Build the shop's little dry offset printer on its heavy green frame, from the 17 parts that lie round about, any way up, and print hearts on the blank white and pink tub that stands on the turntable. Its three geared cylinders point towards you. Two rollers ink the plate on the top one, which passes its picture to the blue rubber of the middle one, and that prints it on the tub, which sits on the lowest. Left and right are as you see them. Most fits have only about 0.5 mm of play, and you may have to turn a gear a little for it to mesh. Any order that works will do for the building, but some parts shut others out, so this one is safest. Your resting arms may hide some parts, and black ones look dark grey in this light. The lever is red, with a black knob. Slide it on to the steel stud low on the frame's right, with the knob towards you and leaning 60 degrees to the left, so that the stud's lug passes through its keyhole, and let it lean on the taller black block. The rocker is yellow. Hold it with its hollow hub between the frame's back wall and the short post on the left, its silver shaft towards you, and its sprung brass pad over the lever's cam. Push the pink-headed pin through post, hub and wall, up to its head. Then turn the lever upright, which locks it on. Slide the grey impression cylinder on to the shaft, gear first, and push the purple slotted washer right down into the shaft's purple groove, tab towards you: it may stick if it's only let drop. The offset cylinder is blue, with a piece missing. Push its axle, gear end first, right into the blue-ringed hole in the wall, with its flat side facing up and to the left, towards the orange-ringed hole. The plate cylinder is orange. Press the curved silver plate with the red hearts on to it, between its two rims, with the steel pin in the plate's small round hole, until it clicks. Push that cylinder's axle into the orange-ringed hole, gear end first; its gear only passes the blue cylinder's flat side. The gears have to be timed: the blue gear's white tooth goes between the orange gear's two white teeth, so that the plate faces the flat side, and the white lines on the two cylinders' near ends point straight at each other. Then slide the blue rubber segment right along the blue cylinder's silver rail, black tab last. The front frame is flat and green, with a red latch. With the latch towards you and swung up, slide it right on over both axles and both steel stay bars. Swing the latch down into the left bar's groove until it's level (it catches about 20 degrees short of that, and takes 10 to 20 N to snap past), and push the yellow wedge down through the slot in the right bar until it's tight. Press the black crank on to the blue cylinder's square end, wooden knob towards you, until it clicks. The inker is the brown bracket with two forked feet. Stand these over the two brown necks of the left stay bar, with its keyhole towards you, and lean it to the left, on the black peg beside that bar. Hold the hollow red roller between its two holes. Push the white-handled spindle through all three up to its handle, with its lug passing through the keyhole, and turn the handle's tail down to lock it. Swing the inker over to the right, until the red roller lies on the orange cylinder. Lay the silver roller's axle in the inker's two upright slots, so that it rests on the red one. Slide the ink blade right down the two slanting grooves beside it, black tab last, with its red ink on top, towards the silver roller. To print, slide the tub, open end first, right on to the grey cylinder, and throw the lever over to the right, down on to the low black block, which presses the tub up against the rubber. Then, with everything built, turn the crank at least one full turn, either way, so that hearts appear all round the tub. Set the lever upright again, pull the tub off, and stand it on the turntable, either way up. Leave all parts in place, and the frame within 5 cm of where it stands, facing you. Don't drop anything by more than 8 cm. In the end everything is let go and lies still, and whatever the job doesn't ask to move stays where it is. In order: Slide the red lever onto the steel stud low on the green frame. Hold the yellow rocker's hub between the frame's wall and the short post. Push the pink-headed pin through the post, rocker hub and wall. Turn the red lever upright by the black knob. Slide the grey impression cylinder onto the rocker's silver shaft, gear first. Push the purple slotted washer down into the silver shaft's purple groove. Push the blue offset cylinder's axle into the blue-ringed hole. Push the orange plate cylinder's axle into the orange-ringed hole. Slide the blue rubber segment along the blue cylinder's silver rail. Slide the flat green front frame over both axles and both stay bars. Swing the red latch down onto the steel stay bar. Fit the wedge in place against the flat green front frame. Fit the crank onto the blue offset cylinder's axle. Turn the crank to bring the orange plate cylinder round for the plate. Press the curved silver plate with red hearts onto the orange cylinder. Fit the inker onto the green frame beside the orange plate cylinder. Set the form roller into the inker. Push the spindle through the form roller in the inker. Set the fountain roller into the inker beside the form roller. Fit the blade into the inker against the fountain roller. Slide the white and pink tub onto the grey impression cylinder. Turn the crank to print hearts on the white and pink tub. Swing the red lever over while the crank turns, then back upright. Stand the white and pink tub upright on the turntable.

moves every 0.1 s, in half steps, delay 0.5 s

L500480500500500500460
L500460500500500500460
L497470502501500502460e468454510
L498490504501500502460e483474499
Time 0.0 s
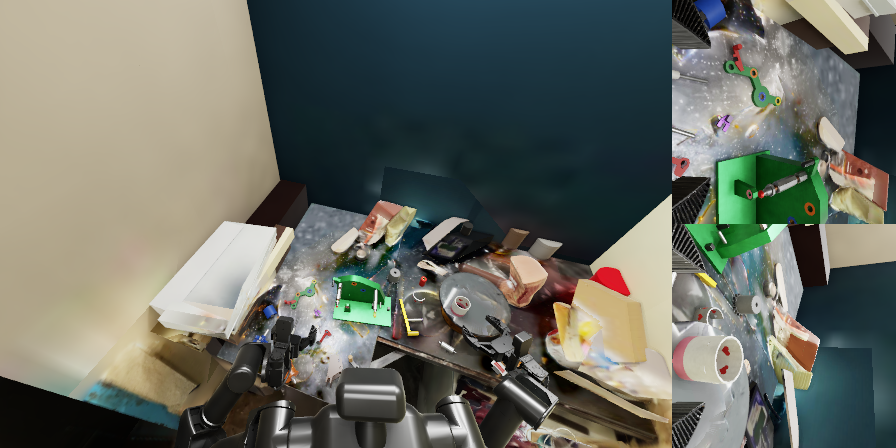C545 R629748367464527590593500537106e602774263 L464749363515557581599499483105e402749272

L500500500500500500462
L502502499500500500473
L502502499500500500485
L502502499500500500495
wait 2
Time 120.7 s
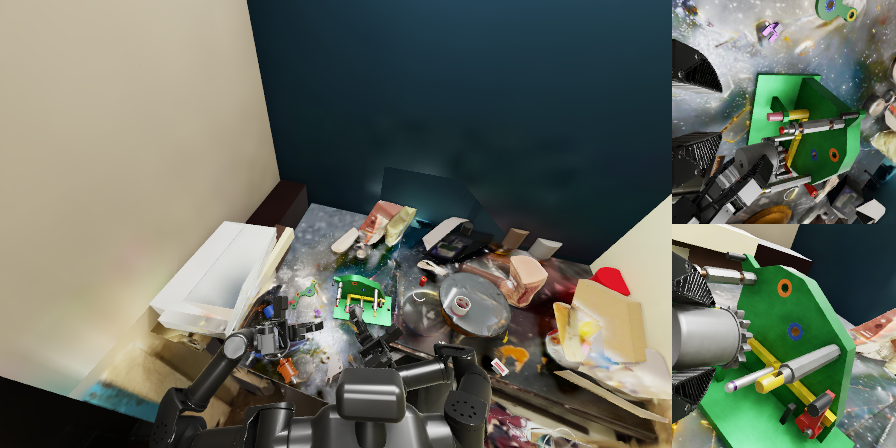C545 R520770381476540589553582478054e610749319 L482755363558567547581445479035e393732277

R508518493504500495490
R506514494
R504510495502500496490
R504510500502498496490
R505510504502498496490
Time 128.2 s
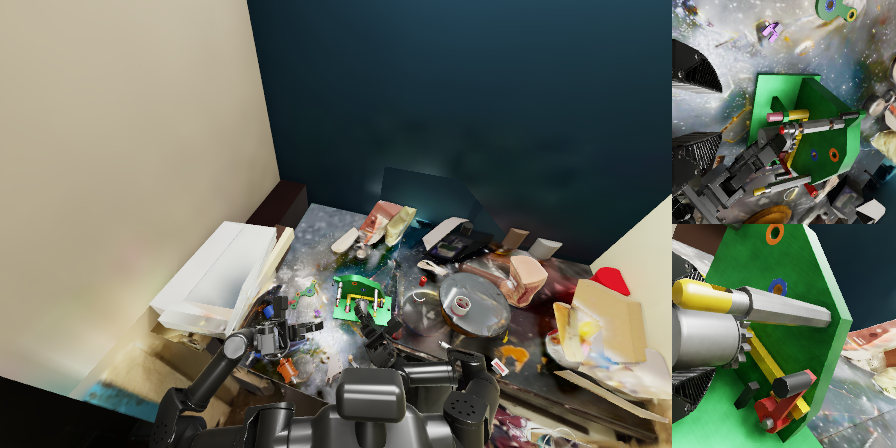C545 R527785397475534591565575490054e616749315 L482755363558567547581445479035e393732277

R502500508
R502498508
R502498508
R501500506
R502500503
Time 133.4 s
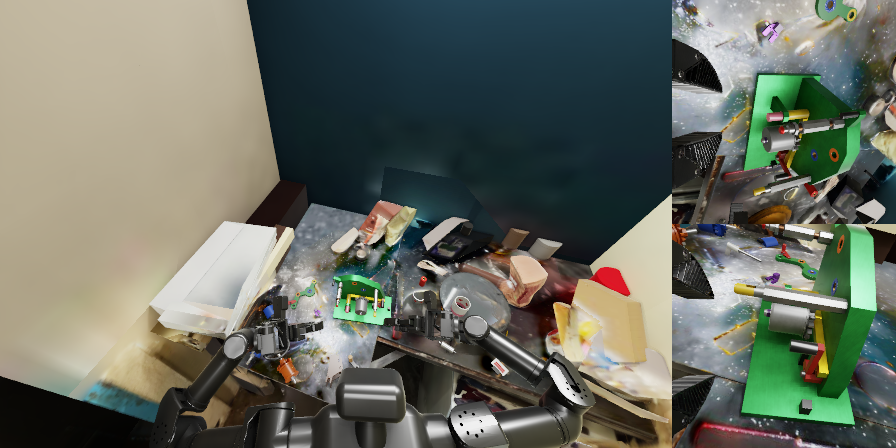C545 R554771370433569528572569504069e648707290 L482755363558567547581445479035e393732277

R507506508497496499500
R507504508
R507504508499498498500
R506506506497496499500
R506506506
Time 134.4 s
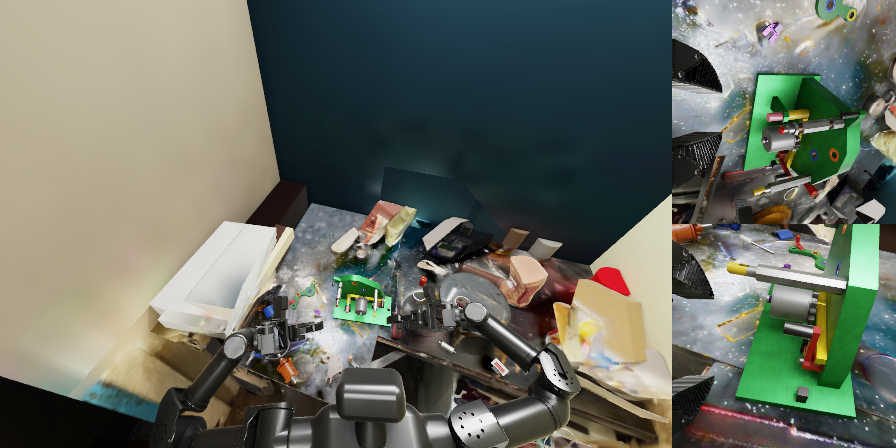C545 R557775373431570519572569505069e646709298 L482755363558567547581445479035e393732277

R505506504
R504502502
hold
hold
hold
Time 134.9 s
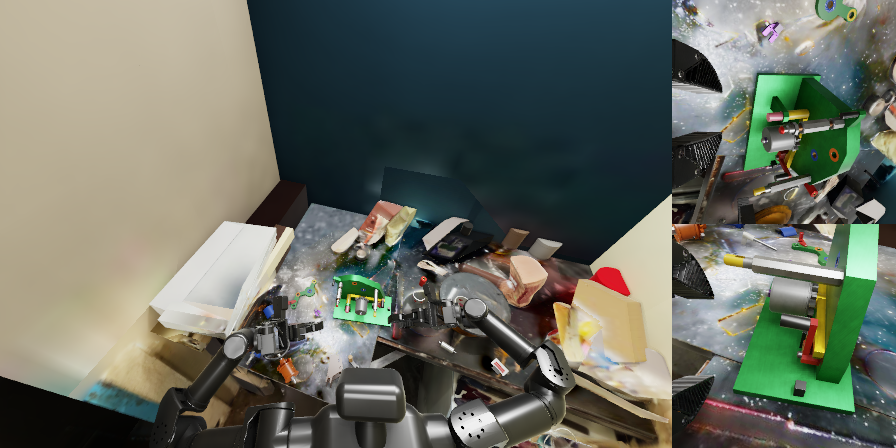C545 R559776374431571515572569506069e645710300 L482755363558567547581445479035e393732277

L499500503e500498500
L498500508503500501500e500498504
L496500521507498503500e501498509
L495498531508496505500e501498513
L496496540510496506500e501496518
L494494548516496507500e501494521
L492492556518494510500e501492525
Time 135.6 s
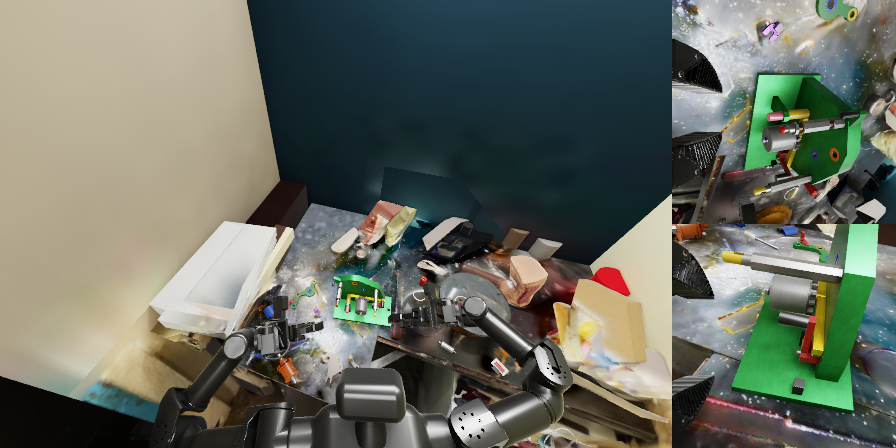C545 R559776374431571515572569506069e644710301 L482755363558566548581445479035e393732278

L491488563522494513500e501490530
L491482571524494513500e502486531
L489476574527496514500e501484532
L486468578531496517500e502480534
L484458582534494517500e502478534
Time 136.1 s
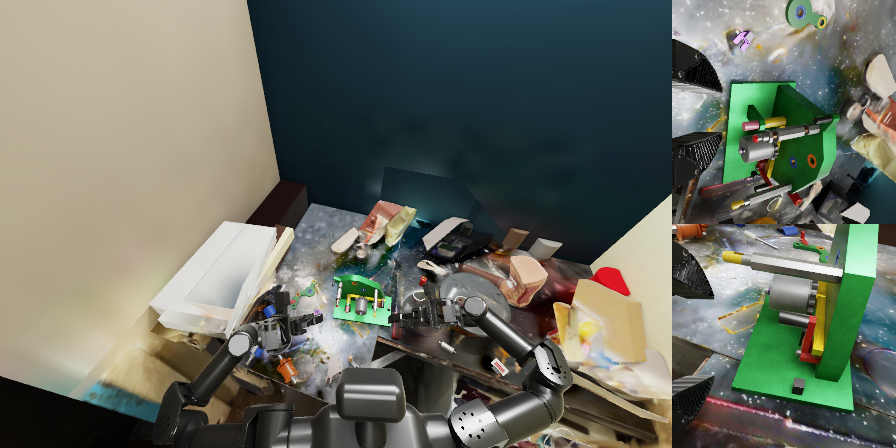C545 R559776374431571515572569506069e644710301 L481754374551564557585453476035e393731282

L485450581536496518500e502474534
L485440581538498521500e502470534
L484430579540498525500e502466534
L486420574543500525500e501462530
L486410567546502526500e501460525
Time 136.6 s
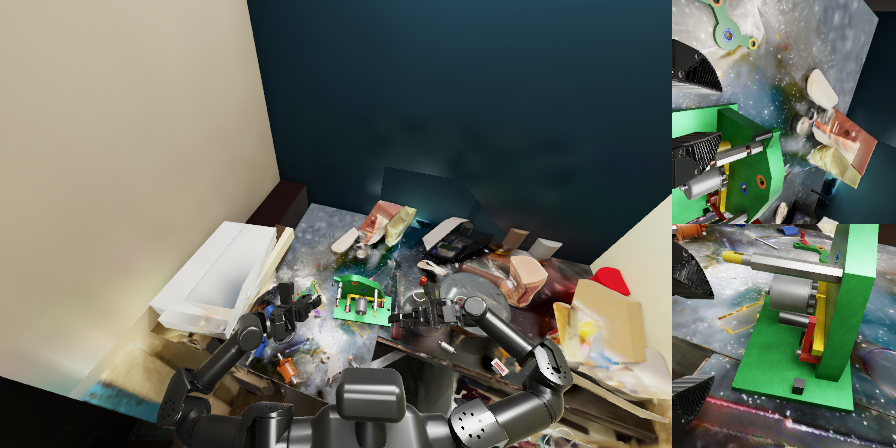C545 R559776374431571515572569506069e644710301 L477747394540552576592473471035e394727290

L487404559548502530500e499458522
L490400550547502532500e501456521
L498396539547504535500e500454516
L500394528548506537500e499452510
L501398518549508539500e498452504
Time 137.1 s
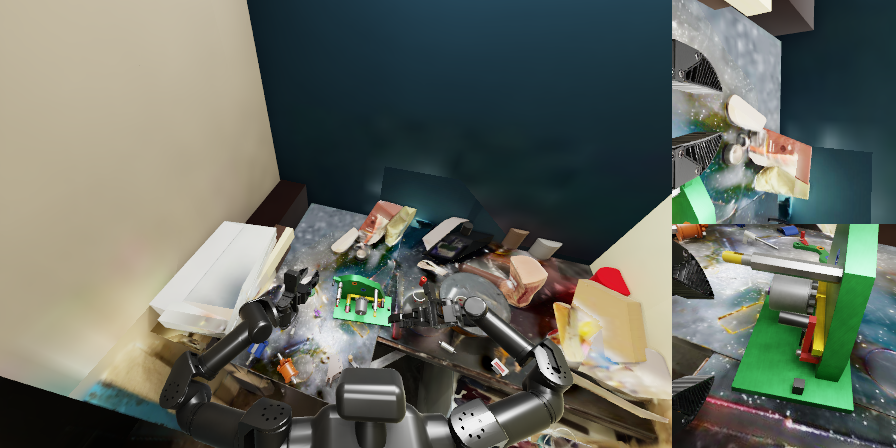C545 R559776374431571515572569506069e644710301 L474728414531527591594506467035e394719297

L503406510546508542500e497452499
L506414499543508544500e498454497
L510422489541508545500e498454492
L508434486539508546500e496456489
L508450481538508547500e496460486
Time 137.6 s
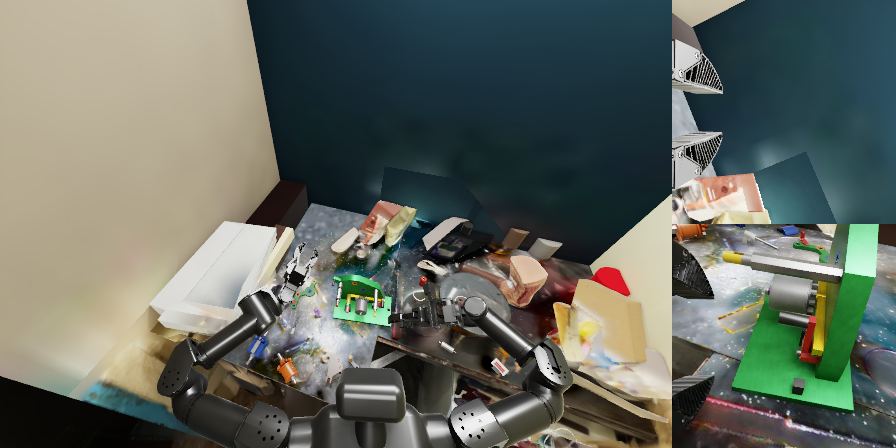C545 R559776374431571515572569506069e644710301 L474701423533494594583549474035e394708301

L504464479534506549500e496462481
L501478478530504550500e495466480
L496486481529504548500e496470477
L491498482523504547500e496472477
L484510484520500546500e494476474
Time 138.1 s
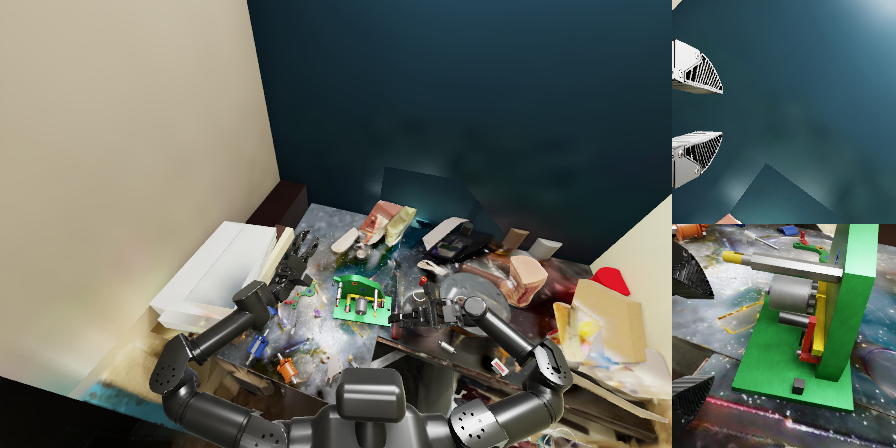C545 R559776374431571515572569506069e644710301 L478683420548476585553585494035e394697299

L480516486519500544500e495480473
L475524489516500542500e495482475
L468526493512498539500e495486475
L466526494511496538500e495488475
L466526494511496533500e496490477
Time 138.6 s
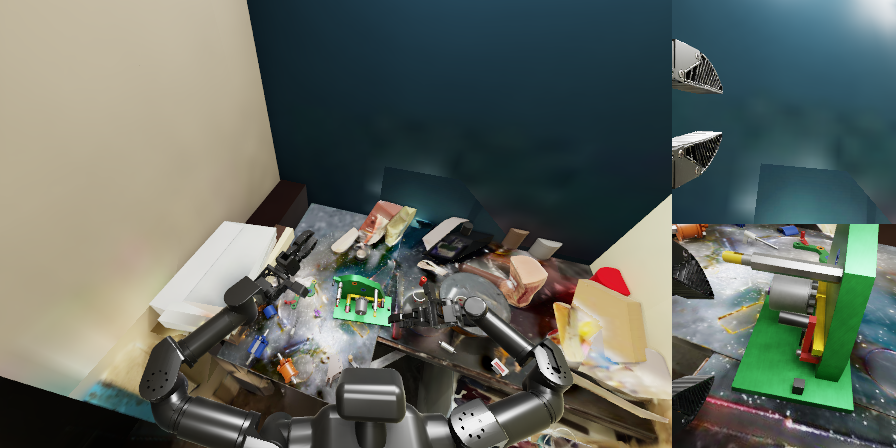C545 R559776374431571515572569506069e644710301 L478681415561481577511598516035e393690294

L467526496507496528500e497494479
L467526499505496525500e496496481
L469520500503496521500e498496485
L474516499503496517500e497498488
L481510500503498512500e498500492
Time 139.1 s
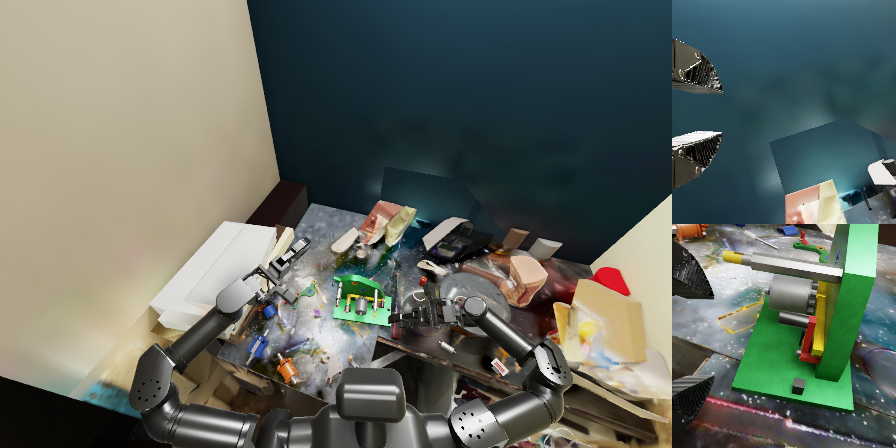C545 R559776374431571515572569506069e644710301 L472689412565495576475593527035e392686288

L488508500501498506500e500500496
L494500501e499500498
L497500499
hold
hold
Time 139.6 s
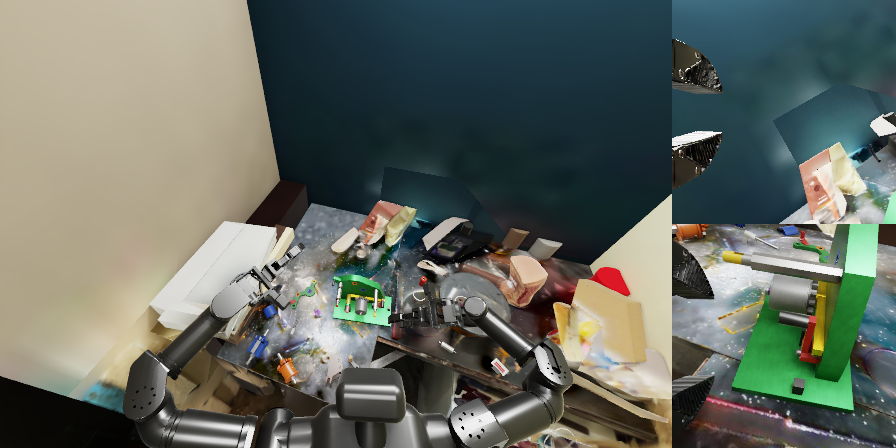C545 R559776374431571515572569506069e644710301 L466694412563505577458586529035e391685285

hold
hold
L499500503e501498502
L493502509503500505500e503494505
L485504518507498512500e505488509
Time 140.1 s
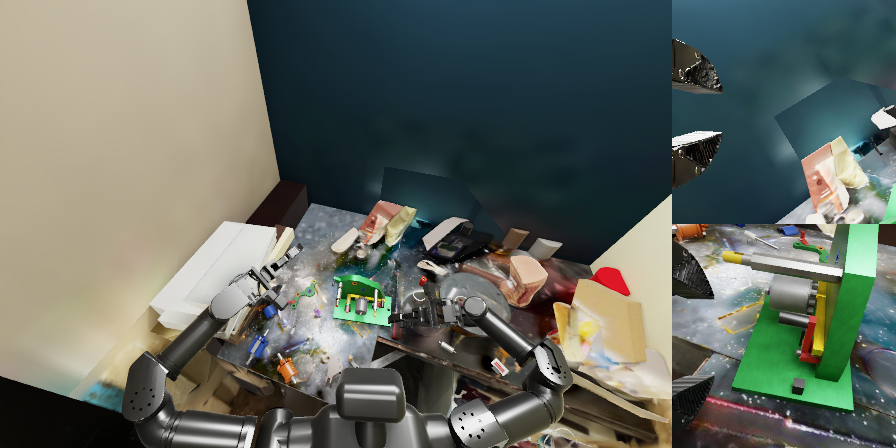C545 R559776374431571515572569506069e644710301 L465695412563505578457586529035e391685285

L480506528513496518500e508484514
L478510534516496523500e511480519
L476514538518498526500e514476524
L478512541521500532500e517474529
L482516544524502539500e521474534
L491518540526508543500e524474539
L502522538527514545500e528474544
L513530534527518549500e531476549
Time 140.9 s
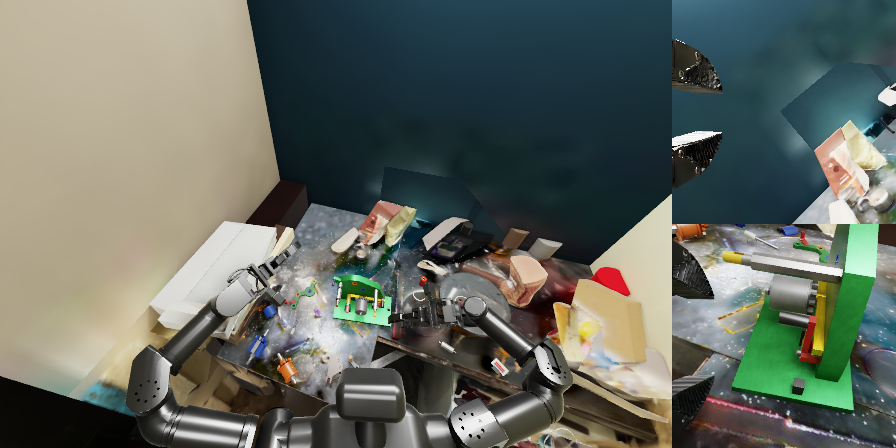C545 R559776374431571515572569506069e644710301 L461696418561505579443572539035e393681289

L526540529527522554500e536478553
L539550519526530555500e540482555
L550564510522536557500e544486558
L552578501519540559500e548492560
L558590491516546558500e550498561
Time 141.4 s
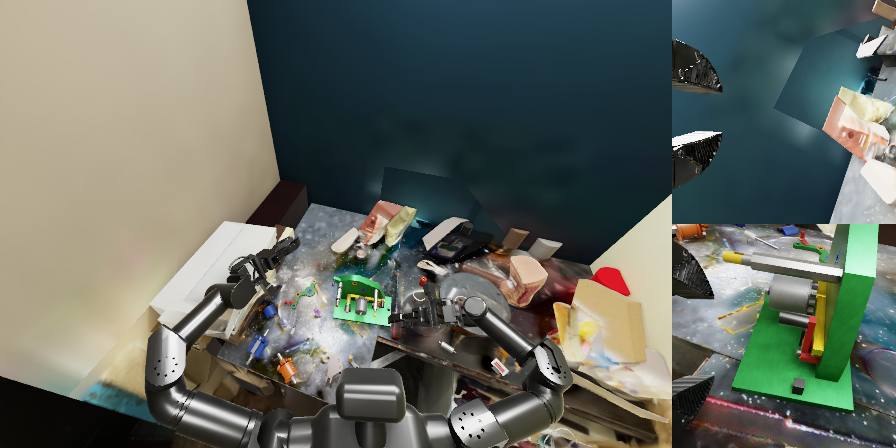C545 R559776374431571515572569506069e644710301 L461700428565511575426533559035e400675299

L557604482513550557500e553504561
L551616472510552559500e555510560
L541622464505552560500e554514556
L531624458502554557500e555518553
L519624454500554554500e557524552
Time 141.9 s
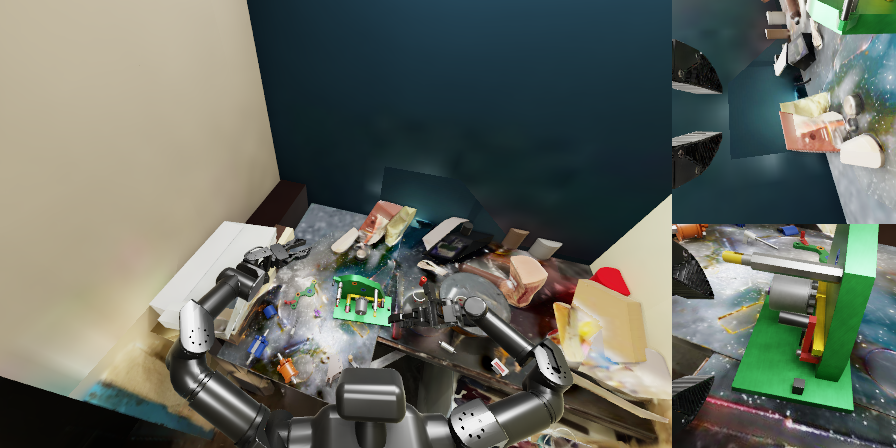C545 R559776374431571515572569506069e644710301 L474717428576535554449482584035e411671313

L505620453496552551500e555526546
L491612454495548550500e553528543
L484602458495546547500e549528536
L479588461493542544500e547528532
L476576468493538539500e544528527
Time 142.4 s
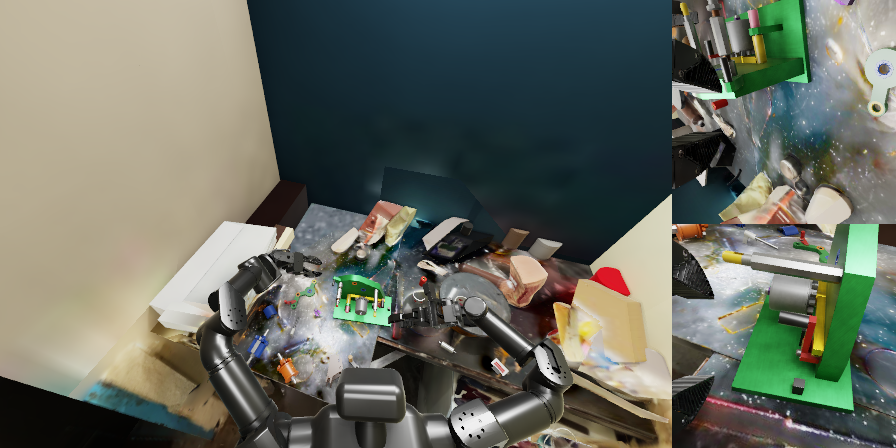C545 R559776374431571515572569506069e644710301 L483748418566573520510465593035e425675327

L475562473495532535500e538524521
L476550479497526530500e531522517
L481536483495522524500e527520514
L487524489496516516500e521518511
L492514495498510508500e513512506
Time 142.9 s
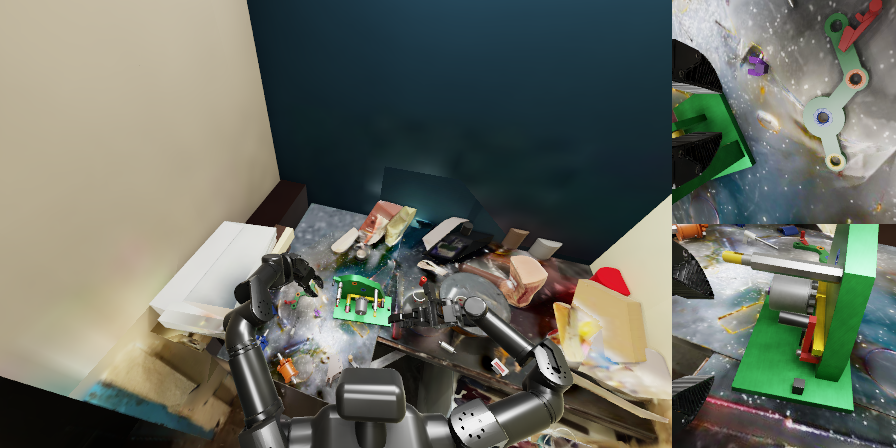C545 R559776374431571515572569506069e644710301 L478773406532594494558485580035e437681336

L499506498e507506503
hold
hold
hold
hold
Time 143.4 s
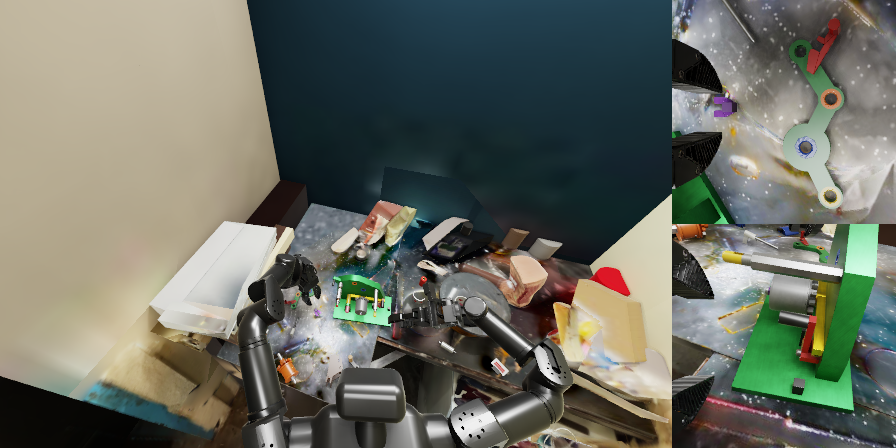C545 R559776374431571515572569506069e644710301 L473782403513598488573499569035e443685339

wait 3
L499512498
L500522496
L502526492
L502524492497498499500
L501516495
L502514496
L503514498e488514500
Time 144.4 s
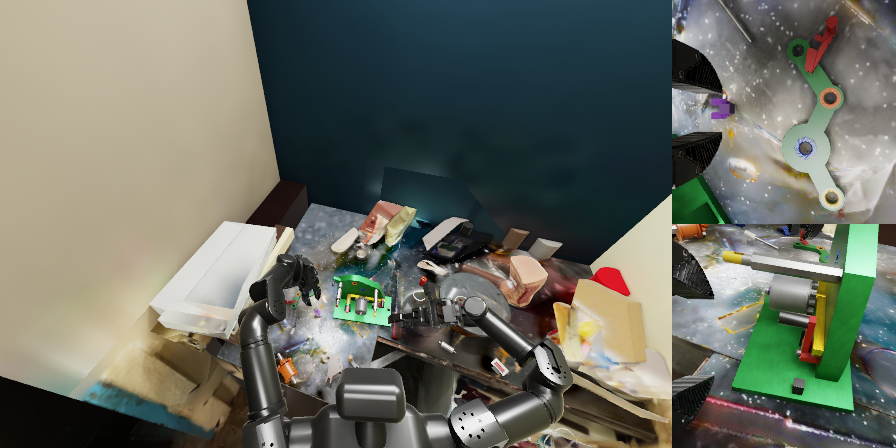C545 R559776374431571515572569506069e644710301 L473784402512599488573499568035e443686339

L503516498e488516500
L509514495
L505514497
L502512496
L502512496
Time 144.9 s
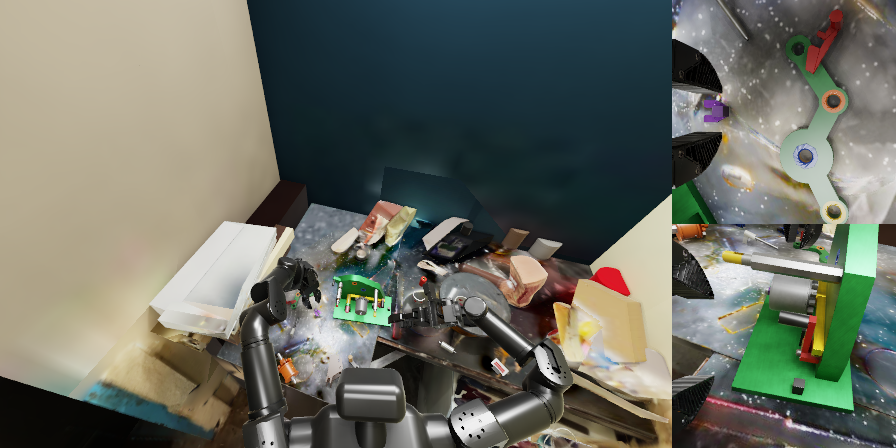C545 R559776374431571515572569506069e644710301 L473789401511599487573501569035e443688340

L503510498
L501510497
L502510499
L502508499e490512499
L502508499e490514499
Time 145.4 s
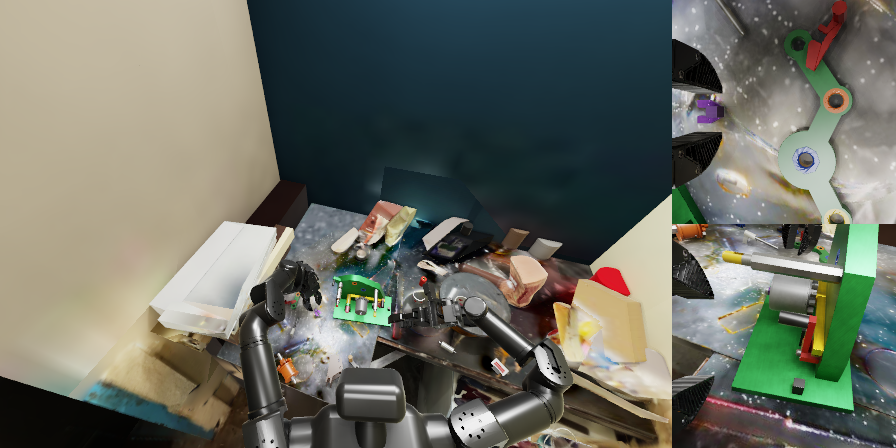C545 R559776374431571515572569506069e644710301 L474792401512598487573500569035e442691340

L505506497
L504506495
L502506499
L502508499
L502508499
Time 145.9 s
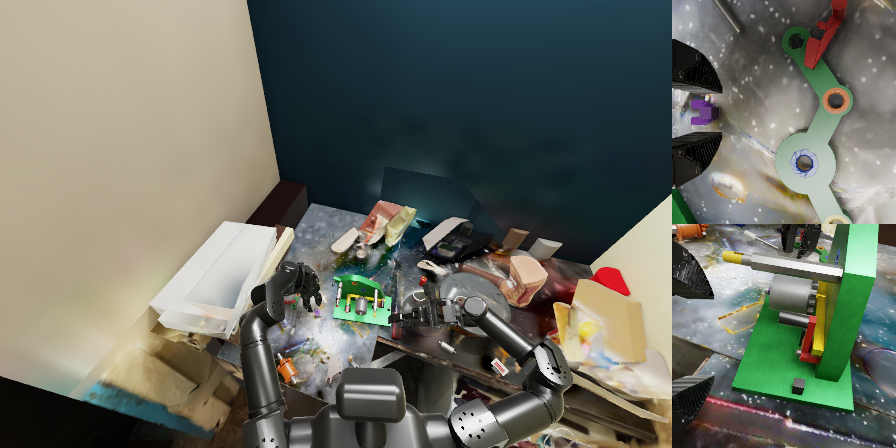C545 R559776374431571515572569506069e644710301 L474794400512598487573500569035e442692340

L502506499
L502506499
L502506499
L502504499
Le493510500
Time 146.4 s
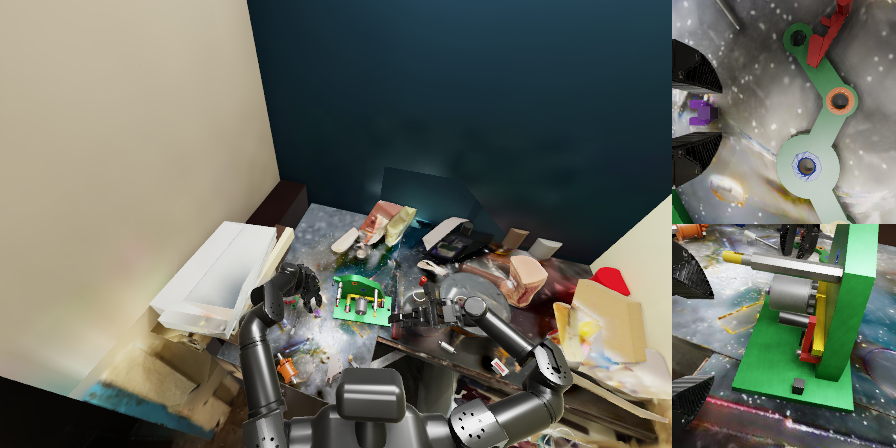C545 R559776374431571515572569506069e644710301 L474796400512598487573500569035e441693340

Le493510500
L503500498
hold
hold
hold
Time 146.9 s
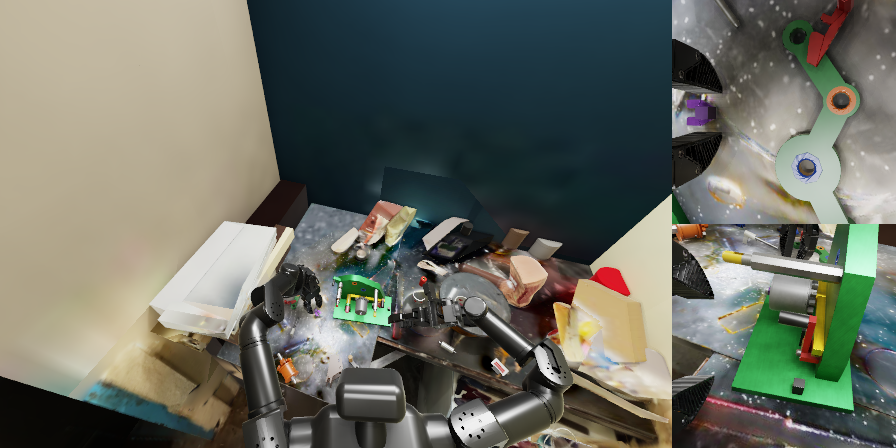C545 R559776374431571515572569506069e644710301 L474797400511599487573501569035e441694340

hold
L500500500499500498465
L500500500500500500465
L501500502500500500475
L501500502500500500490
L501500502500500500490
L503500501500500500490
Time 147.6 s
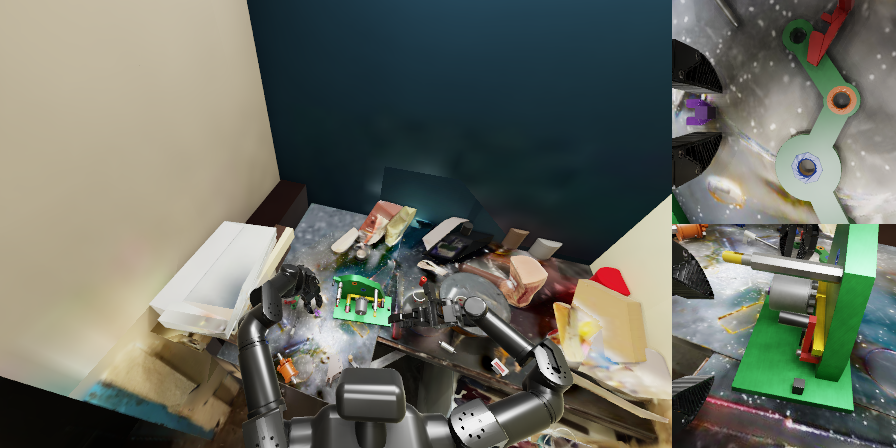C545 R559776374431571515572569506069e644710301 L474797399512598487573500569026e440695340

hold
hold
hold
hold
hold
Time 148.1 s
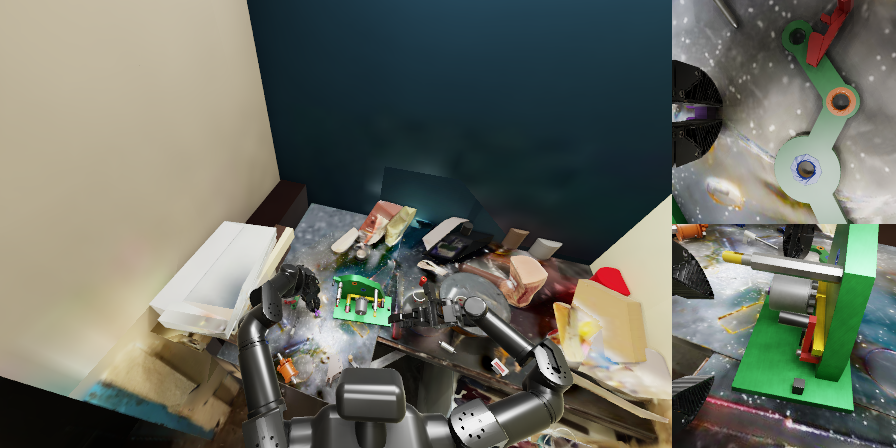C545 R559776374431571515572569506069e644710301 L474797400512598486573500569011e440695340

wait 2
L500478500
L498456501
L496430486
L494414471
L491400454
L490396448
L489394443
L491396442
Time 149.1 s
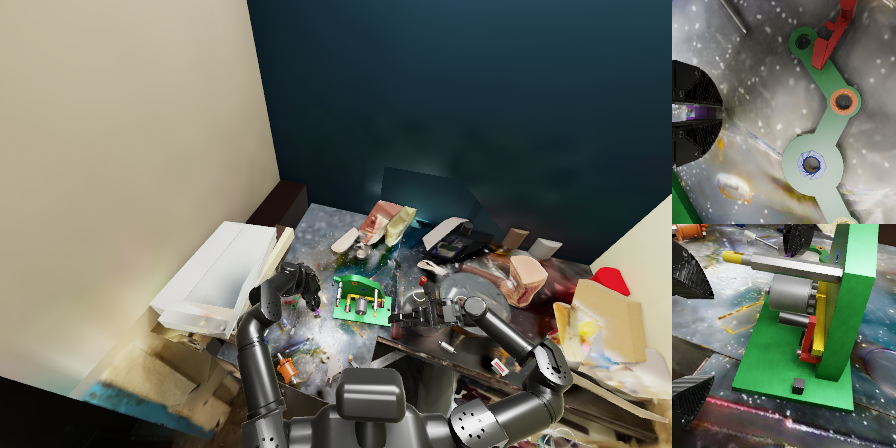C545 R559776374431571515572569506069e644710301 L474790398512598486572501569011e438689338

L489396443
L489396443
L494436466
L499478491
hold
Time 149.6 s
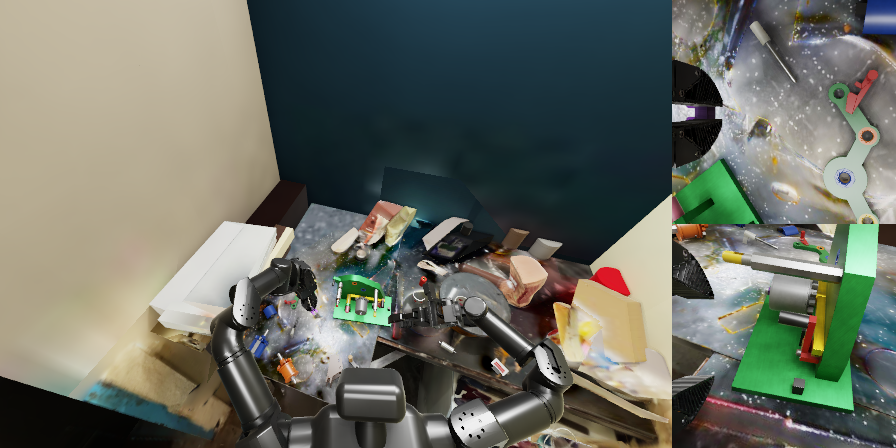C545 R559776374431571515572569506069e644710301 L472765385512598486572501569011e428670327

hold
hold
L502502496e497502499
L513504490495500496490e498504501
L528508481491498489490e500508507
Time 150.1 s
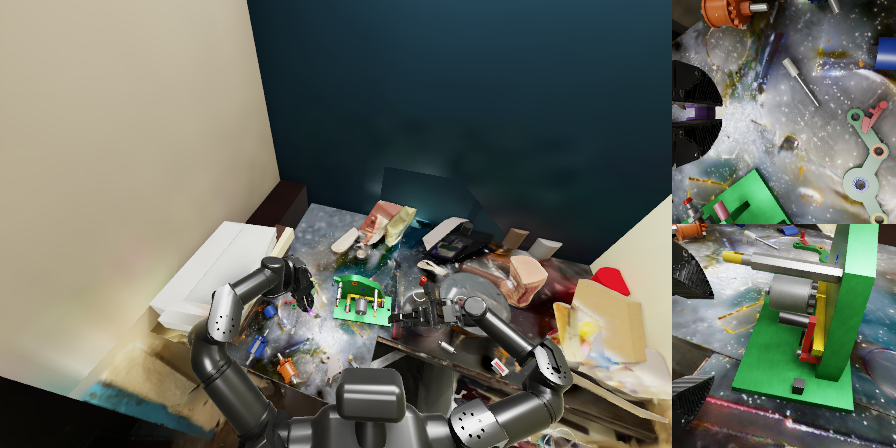C545 R559776374431571515572569506069e644710301 L471752378512598487573500569011e423662318

L543514470487496487490e499512510
L555516460482496485490e501518513
L569516452476496479490e502524520
L577514445472496477490e501528521
L585512435468494475490e502530522
L592504428465492472490e502534522
L595496425459490471490e500538523
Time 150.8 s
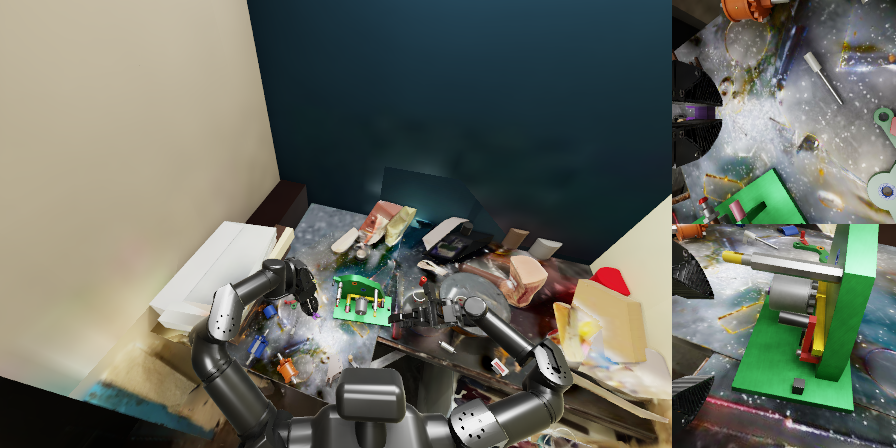C545 R559776374431571515572569506069e644710301 L479754372522595478570500571011e423664319

L596486422455490468490e500544523
L596478422451488469490e500546523
L594466423447488469490e502550522
L590454428445488470490e502554522
L584444434442488469490e500556519
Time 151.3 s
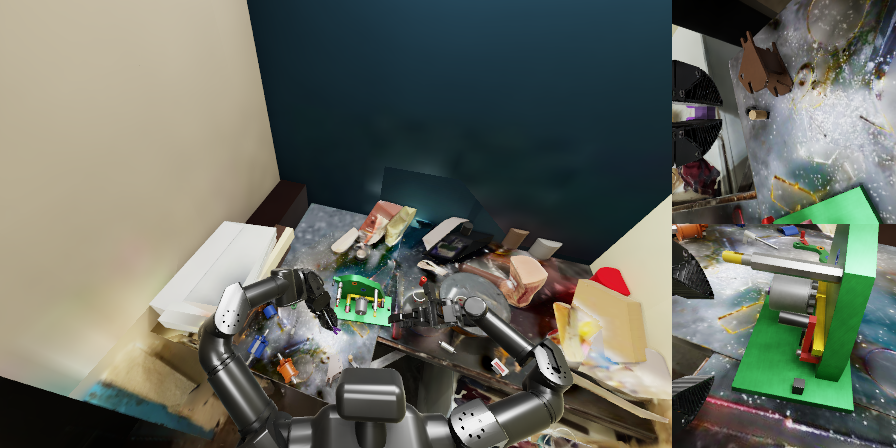C545 R559776374431571515572569506069e644710301 L502755356546576454565506575012e423672325

L578434444439486469490e501558518
L569428456436486471490e500560516
L560422469431488471490e501564513
L550420482431488471490e502566511
L541422494431488474490e501564506
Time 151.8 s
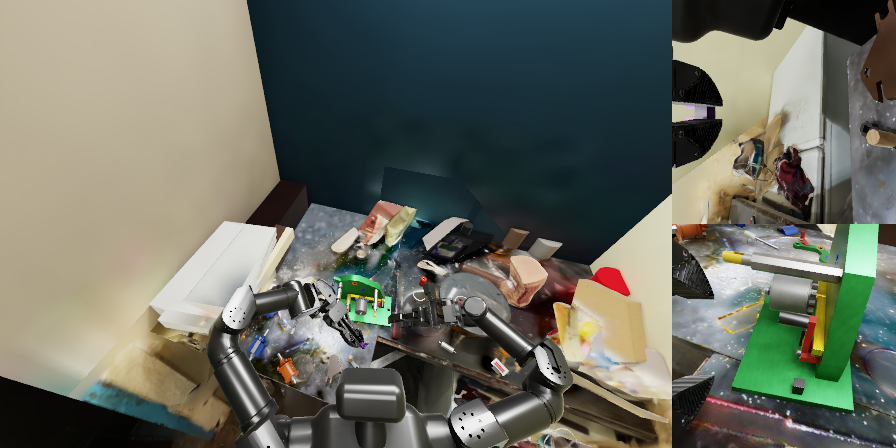C545 R559776374431571515572569506069e644710301 L526743337569531435560525576012e424685330

L531426509429490475490e499564503
L522432522429490475490e500566500
L512440532429492475490e501564497
L504450542430492477490e500562493
L499462549431494478490e499562491
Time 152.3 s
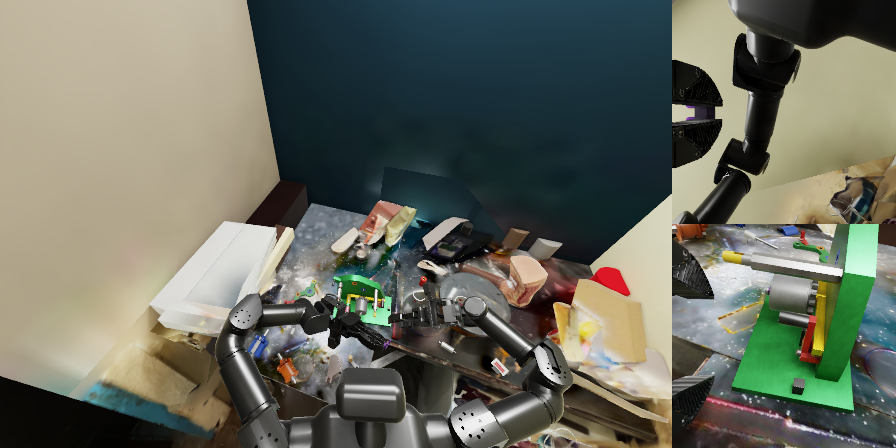C545 R559776374431571515572569506069e644710301 L541722332578472444561553559011e424700333

L495474554431494478490e500560488
L491486559434494479490e502556487
L487496557437496480490e500554484
L484506556441496479490e499550482
L483514554445498482490e500546481
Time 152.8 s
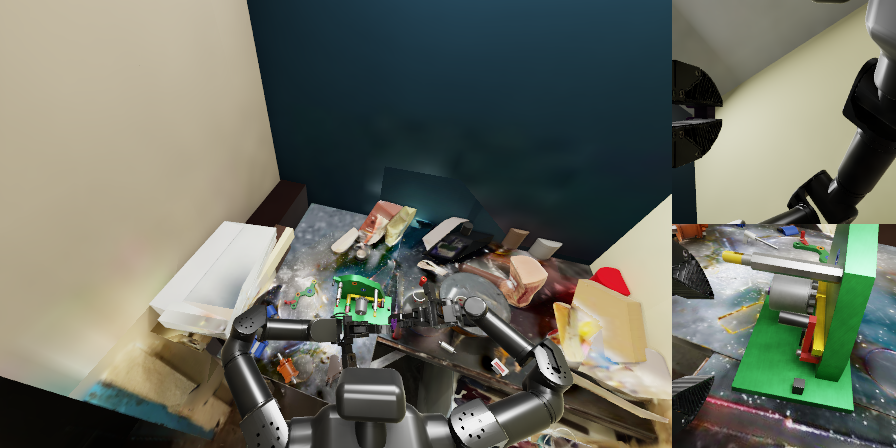C545 R559776374431571515572569506069e644710301 L544707342570431484571566524011e424716332

L485522549449498484490e499542482
L484526544451498485490e499538482
L485528537456498484490e499536482
L486528532461498486490e499532482
L488528526465500488490e498526485
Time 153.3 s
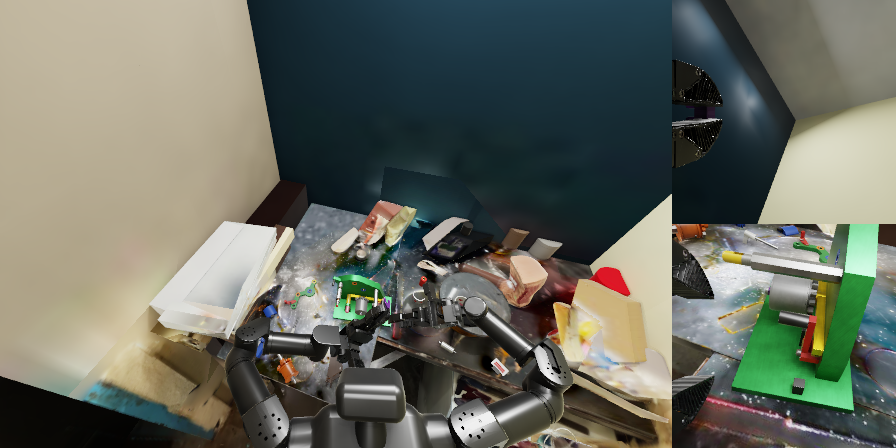C545 R559776374431571515572569506069e644710301 L541707359557423530582557491011e425729329

L489526521472500491490e499520487
L491520517480500493490e498516489
L494514510485500495490e500514493
L496508505491500496490e500508496
Le501504497
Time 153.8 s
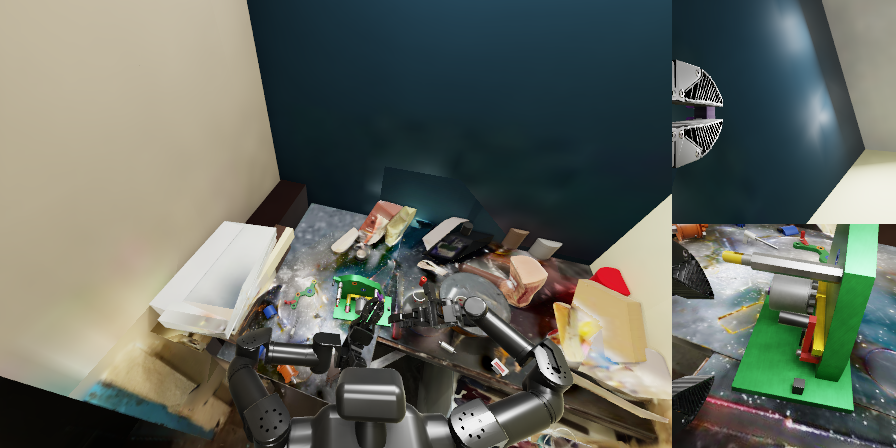C545 R559776374431571515572569506069e644710301 L538715369547435559588539473011e425737325

hold
hold
hold
hold
L498506508495496499490e503506498
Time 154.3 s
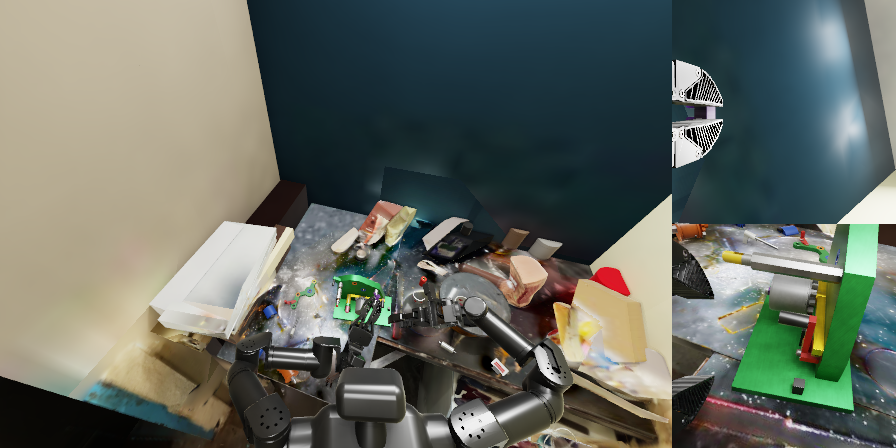C545 R559776374431571515572569506069e644710301 L537719371545441567589532468011e425740323

L492530530482488497490e510524489
L484562551462480495490e517544478
L478598560445474493490e522562466
L472628551435472492490e526570454
L473650533430474493490e528574446
L476658510431478494490e527568440
L479646489438484497490e523558442
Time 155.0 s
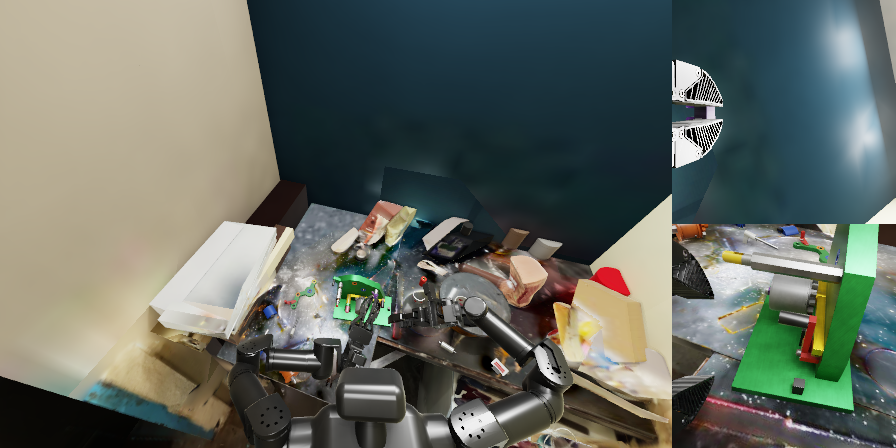C545 R559776374431571515572569506069e644710301 L534726378538451578592526472011e426745320

L485616479451488499490e519544449
L491568482468492498490e514528468
L499524491487498498490e506512487
hold
hold
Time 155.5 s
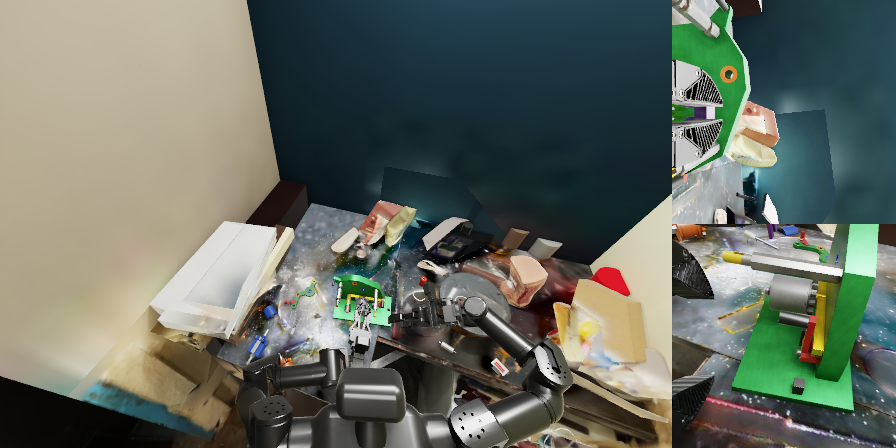C545 R559776374431571515572569506069e644710301 L528763385518505598598509482011e432760309

hold
hold
L501502502
L501502506
L500502507
